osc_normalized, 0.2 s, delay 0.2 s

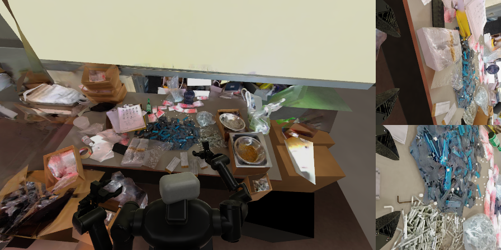R 623 -147 31, 70 30 -64, 35 -94 -6, 92. L 275 438 164, 76 -32 -57, -40 -92 0, 92. Camera -102 -27 1261, 64 -2 -77, 0 -100 2

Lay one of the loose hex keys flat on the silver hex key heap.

[0.030, -0.051, 0.016, -0.024, 0.012, -0.021, -1.00, 0.000, 0.000, 0.000, 0.000, 0.000, 0.000, -1.00]
